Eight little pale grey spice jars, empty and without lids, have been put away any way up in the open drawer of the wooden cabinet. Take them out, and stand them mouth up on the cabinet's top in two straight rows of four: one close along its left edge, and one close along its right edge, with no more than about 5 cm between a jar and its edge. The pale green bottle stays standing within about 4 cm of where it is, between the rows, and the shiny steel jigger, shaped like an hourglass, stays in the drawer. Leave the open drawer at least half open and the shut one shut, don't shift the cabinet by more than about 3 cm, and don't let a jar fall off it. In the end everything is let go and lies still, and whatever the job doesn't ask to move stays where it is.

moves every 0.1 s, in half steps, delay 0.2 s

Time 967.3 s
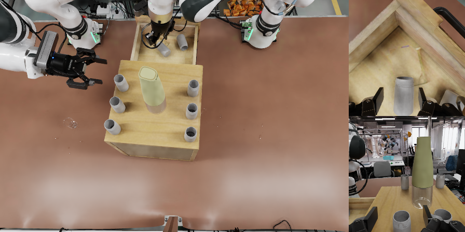C571 R438650344598517491491501400076e352591458 L478694408490598514576498565060e593598444

hold
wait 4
L504494496498500498500
L508488492496502498500
L512484486492502494500
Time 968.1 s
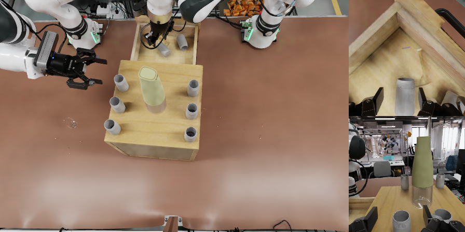C571 R438650344598517491491501400076e353591458 L477693408490598515576498564060e593598443

L518482480490502490500
L528494484486502484500
L532506490484502482500
L524532504484504484500
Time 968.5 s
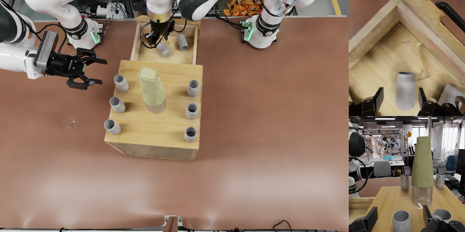C571 R438650344598517491491501400076e353591458 L479692405494599511577498564060e593598443

L512552514486504488500
L504562516492504494500
L498566512
L494558502498502504500
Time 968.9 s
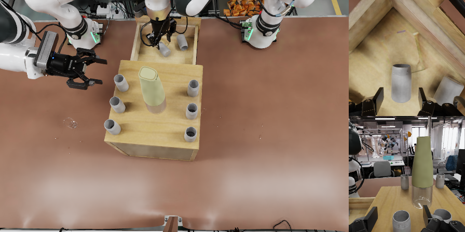C571 R438650344598517491491501400076e353591458 L482695405503600502578496563060e591598444

L492550496498502506500
L492540496498502506500
L494532500498502506500
L494524500496500506500
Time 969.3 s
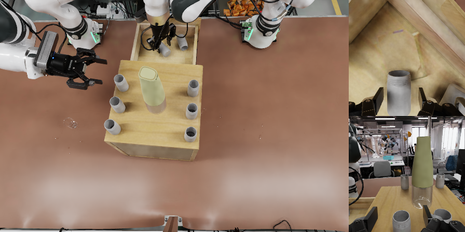C571 R438650344598517491491501400076e353591458 L482703406504600502578496562060e589600442

L494518500496500506500
L494512502496500506500
L496508502498500506500
L496508502
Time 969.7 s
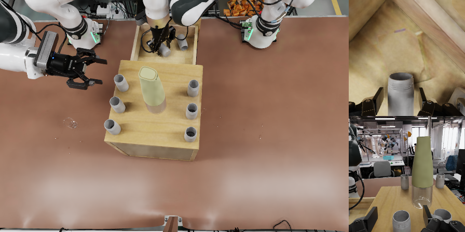C571 R438650344598517491491501400076e353591458 L481706405503600501578497562060e589601441

L498508500
L498508502498502504460
L498508502498502504460
L498508502498502504460
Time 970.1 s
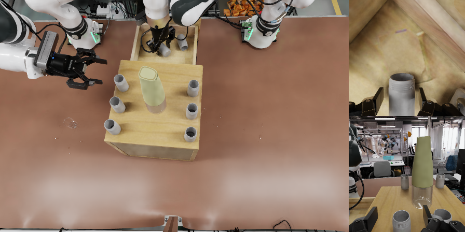C571 R438650344598517491491501400076e353591458 L481706405503600501578497562060e589601441

L498508502498500504460
L498508502500500504460
L500508502500500504460
L500508502500500504460
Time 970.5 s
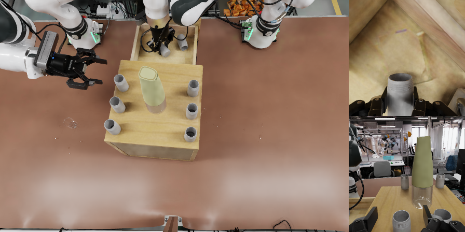C571 R438650344598517491491501400076e353591458 L481706405503600500578498562041e589601441

L500508502
L500508502
L500508502
L500508502
R500498502 L498500502
R500498504 L496492500500500506490
R502496508504502500500 L494474498
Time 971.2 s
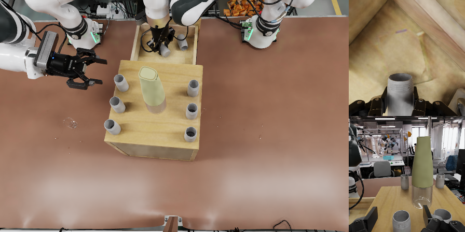C571 R438650344598517491491501400076e353591458 L481706405502600500578498562041e589600441

R504496510 L496456498500500506490
R506494512508504500500 L506448508504498504490
R506490516508506502500 L514444518508498504490
R510486520510508502500 L522438522516496508490
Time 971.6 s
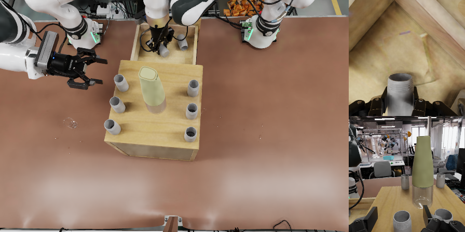C571 R438650344598517491491502400076e353591458 L479705405500600499578500562041e589600441

R512480524512510502500 L528434520522494514490
R516476530514512504500 L534428512526492520490
R516476536516512504500 L538424504528492526490
R520480542518514506500 L538422494526490532490
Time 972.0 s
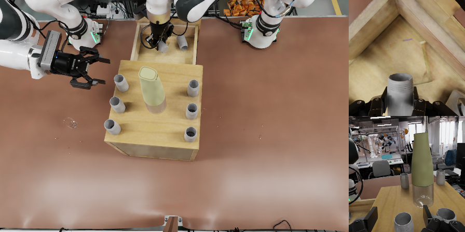C571 R441650344597520489488508401076e353591459 L478698406494600506575501566041e592598444

R520484546520514508500 L536422484526488536490
R522490548522514510500 L536426476524486540490
R524492550522514512500 L536430470524484542490
R526498550522514512500 L538434464522484542490
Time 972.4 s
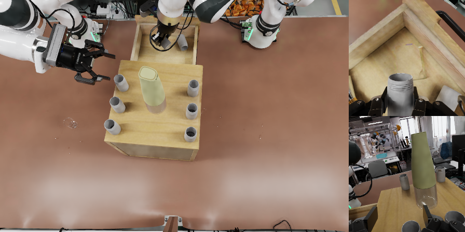C571 R445648346596524486482516403076e352591463 L481688404480596519571501571041e598595449

R526502550524514514500 L538436460522482542490
R526506550524512514500 L538440458520480544490
R524508550524512516500 L538442458520480544490
R524510548522512516500 L540446458520480544490
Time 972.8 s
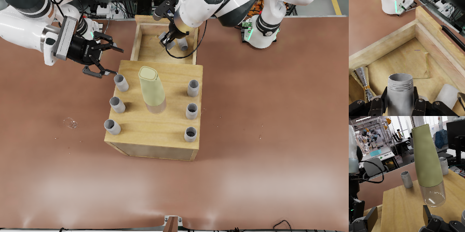C571 R452647351593531483474527407076e351591467 L485680398458586528563505578041e604593454

R526512548522512516500 L540446458520480544490
R526512548522512516500 L540448460522480544490
R528514548522512518500 L540450460522480544490
R528514546522512518500 L540452460522480546490
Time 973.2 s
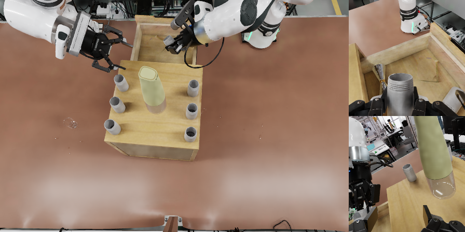C571 R459648357589542483466537414076e352591470 L491673387435570530548508587041e609591457

R528514544520512518500 L540454458522480546490
R528516544520512518500 L540458456520480548490
R528518542520512518500 L540460454520478548490
R530522542522512518500 L538464450518478548490
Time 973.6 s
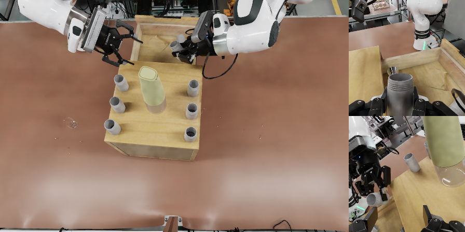C571 R466651363583553484457544421076e354591472 L497670378419551528535505594041e611591456

R530526538522512518500 L536468448518480548490
R534536538524514520494 L534468444516482548490
R536546536526514522494 L532470440512482548490
R540556538526516524493 L526470444508484544490
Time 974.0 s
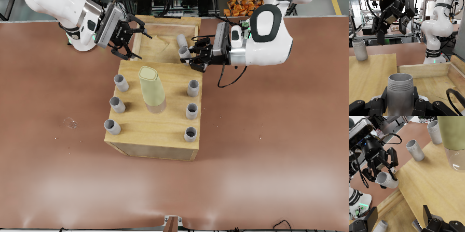C571 R472654371577562487449549429076e356592473 L503667370407531521522500598041e612591454

R544562538528516524500 L522470450504488540490
R534552524522512520500 L514470466502492532490
R532552524520512520500 L510468472498494526490
R532554526522512520500 L508466478498494524490
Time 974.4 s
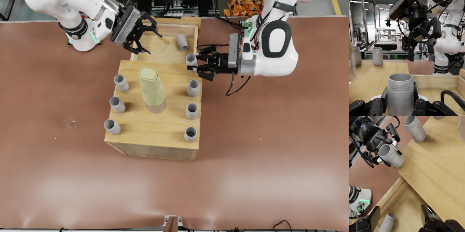C571 R480661380569572492439552440069e359592472 L508667362402513514514497599041e613592449

R530554530522512520500 L508464480496494522490
R532558538522512520500 L506464484494496520490
R532560544522512520500 L506464486494496518490
R530558542522512520500 L504464488494496516490
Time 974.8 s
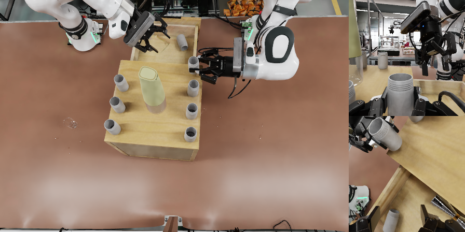C571 R486669386561579496431551450069e363591469 L510666360401507512512496599041e613593447

R530558546522512522495 L502468490494498516490
R530560548522512522495 L502470492494498514490
R526554542520510520495 L502472494494498514490
R526552544518510520500 L500472494494498514490
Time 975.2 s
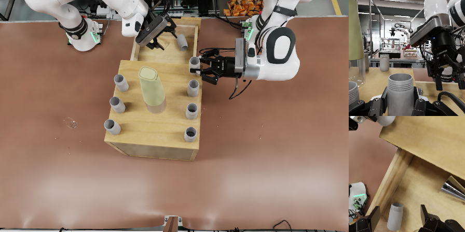C571 R491677395553585500423549460067e367592465 L510665359401505511511496599041e613593446

R522548544516510520500 L500472494494498514490
R518540538514510516500 L500472494494498512490
R514534534512508514500 L500474494494498512490
R510530528510506514500 L500474494494498512490
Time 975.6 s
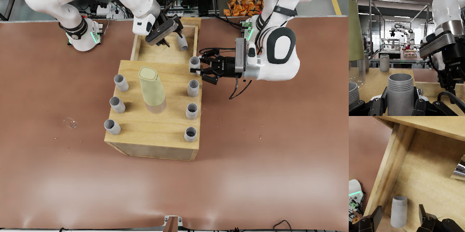C571 R497684403546589505416545469064e371592461 L510665359401505511511496599041e613593446

R506526524508506512500 L500474494494498512490
R504522520508504510500 L500474494494498512490
R502518516506502510500 L500474494494498512490
R500516514504502510500 L502478496494498510490
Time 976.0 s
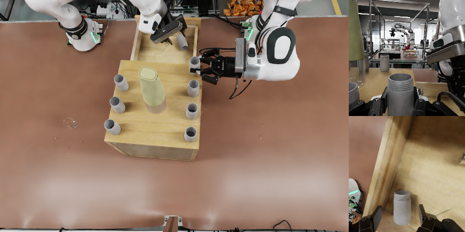C571 R499688408542591507413542474064e373593458 L510664359401504511511497599041e613593446

R500514514504502510500 L502486498496500506490
R500514516504500508500 L500494500
R498514514504500508500 L498496500
R496512512502500506500 L498496502
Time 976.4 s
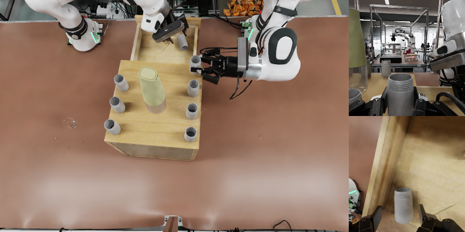C571 R500690410539592507411540477064e374593457 L511662358401501510510499599041e613593446

R496510512502500506500 L498498502
R496508510502498506500 L498498500
R494508506 L498498500
R494508504 L498498500
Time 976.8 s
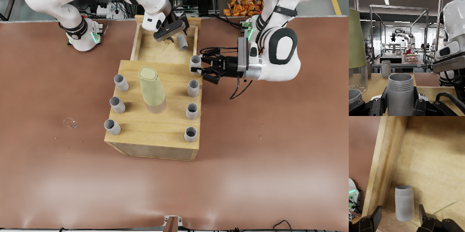C571 R501690412538592508411539478064e375593457 L511662358401501510510499599041e613593446

R494508502 L498498500
R494508502 L496498502
R494508502 L496498500
R494508502
R494506500
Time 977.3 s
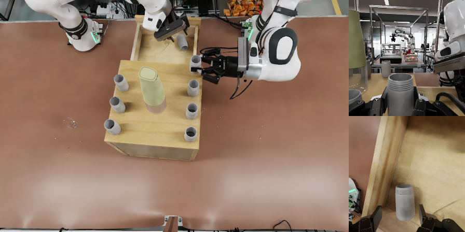C571 R501690413538592508411539477064e375593457 L511661358401500510510500599041e613593446

R496504500
hold
hold
hold
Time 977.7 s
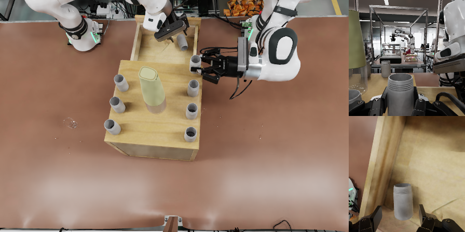C571 R501691413536593509410537477064e375593456 L511661358401500510510500599041e613593446

hold
hold
hold
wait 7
R500508498 L502504502
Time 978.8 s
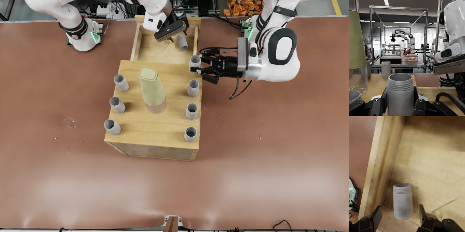C571 R500691413536593509410537477064e375593456 L510661358401500510510500599041e613593446

R502516498 L502510502
R508530500 L502516504502500500490
R514546502502500502500 L502522504
R522550504 L502524506
R530550510500500498500 L502526506
R534542512 L502524506
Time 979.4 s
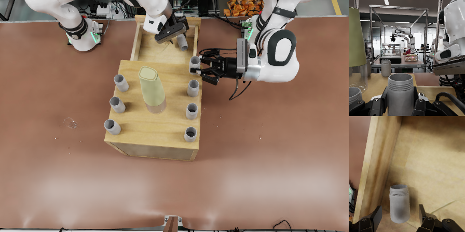C571 R500694413534593509409536477064e376594454 L510663358401500510510499599041e613593445

R534534514498498494500 L502522508
R530526514498498494500 L502520508
R528520512496500494500 L504516508
R524514512 L504514510
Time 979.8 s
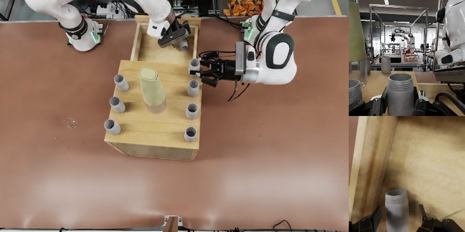C571 R502701413534593510409535477064e379595450 L510667358401500511511499599041e612594443

R522510512 L504512510
R518506510 L504510510
R516504510 L504508510
R516502508 L504506510
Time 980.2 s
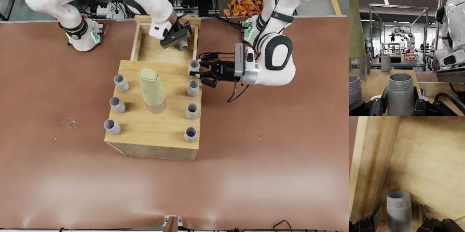C571 R504702413535593508410536476064e380596448 L510668358401500511511499599041e612594441

R516502508 L504504510
R516504508498500496460 L504504510498498500535
R514504510498500496460 L504504508498498500535
R514504510498500496460 L504500506500498500535
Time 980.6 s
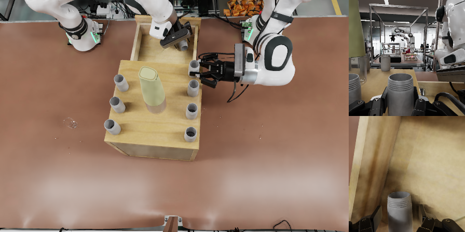C571 R504702413535593508410536476064e380596448 L510669358401500511511499599041e612594441

R514504510500498496460 L504500506500500500527
R512504510500500496460 L504498506500500500514
R512504510500500496460 L504498506
R512504510500500496460 L504498504
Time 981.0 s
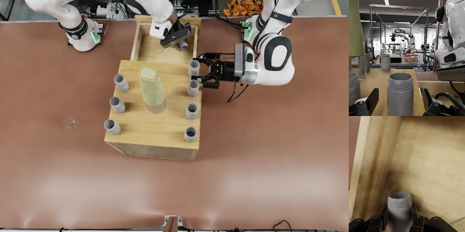C571 R505702413535593508410536476040e380596448 L510669358401499510510499599075e612594441

R512504510 L504500504
R512504510 L504500504
R512506508 L504500504
R508506508 L504500504
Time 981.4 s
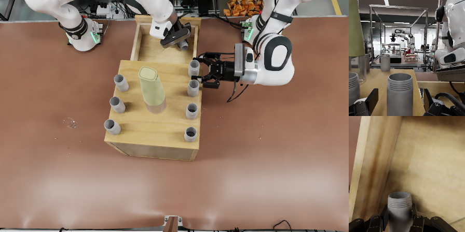C571 R505702413535593508410536476040e380596448 L510669358401499510510499599075e612594441

R504506506 L504500504
R502506506 L504498504
R504496504 L504496506
R506488502500500498490 L506494506
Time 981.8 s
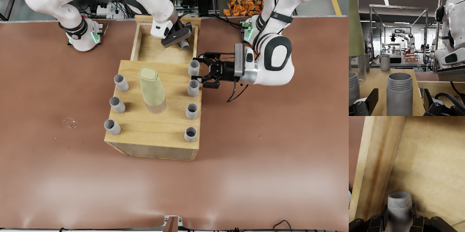C571 R506702414536593508410537476040e381596448 L510670359401499510510499599075e612594441

R508470498 L512490508
R510454492498500496490 L518486510498502498500
R508444490500494496490 L530480512
R502440490502490498490 L542476512
R486438490502480500490 L558472514
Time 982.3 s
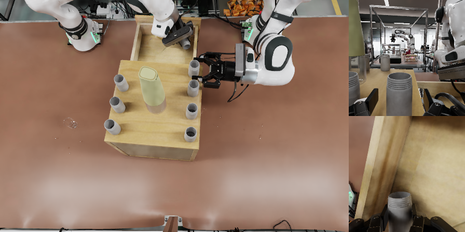C571 R508700413538592507411538476040e381596448 L511669359401499510510499599075e612594442

R474434488500472500490 L570472514498504494500
R454432486500464496490 L576474510500504494500
R438430488498460494490 L578476504502504494500
R422430488494460486490 L570480502504502494500
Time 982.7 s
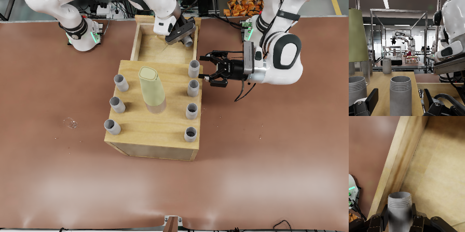C571 R509693412537592511414539468040e380596448 L518665358401497510510502600075e614593444

R414430488492462482490 L560486502506502494500
R408434481488466474490 L542492506506502492500
R404440475484470468490 L530496508506502492500
R406446471482476462490 L518496512504504492500
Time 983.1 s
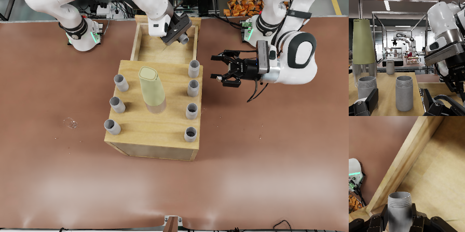C571 R504686409540590517423543453040e376594452 L527663356400497509509502600075e616593446

R408448469482480460490 L512498514504504492500
R412450467480484458490 L510498516504504492500
R416448468478486454490 L510498516504504494500
R422448470476490452490 L510498516504504494500
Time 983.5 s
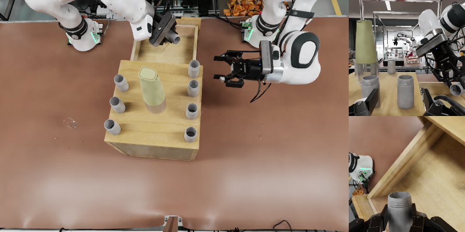C571 R493679403555582518441553439040e369592462 L529662355400497508508502600075e617592447

R424446470474492452490 L510498514504504494500
R428448472472494450490 L510498514504504492500
R430448470472494450490 L510498512504504492500
R432450470470496450490 L510498512504504492500
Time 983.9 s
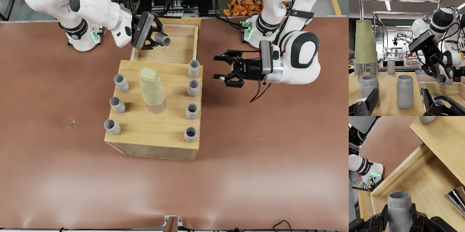C571 R483674396571569514458558430040e362591469 L529662356400497508508502600075e617592447

R432452468470496450490 L510498512504504492500
R436452470468494450490 L510498512504504492500
R436452470468494452490 L510498512504504492500
R438454466466496452490 L508496510504502494500
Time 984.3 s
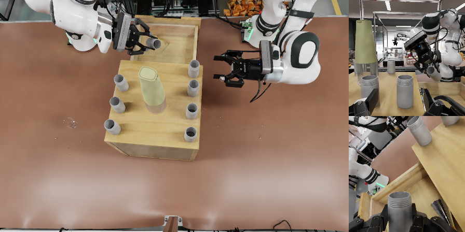C571 R474670388584553508472555421040e357592472 L529662356400497509509501600075e617592447

R440454464464498452490 L504496508
R440456460460498454490 L502500506
R440458456458500454490 L500504504
R442460450456502458490 L498506502
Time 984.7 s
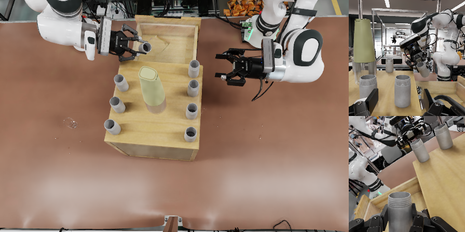C571 R466668381593536504486546413040e355591472 L531661357400499510510500600075e617592448

R446466446456504460490 L498506502
R462472458466504470490 L498506502
R466474460468504472490 L498506502
R470472464470506476490 L498506500
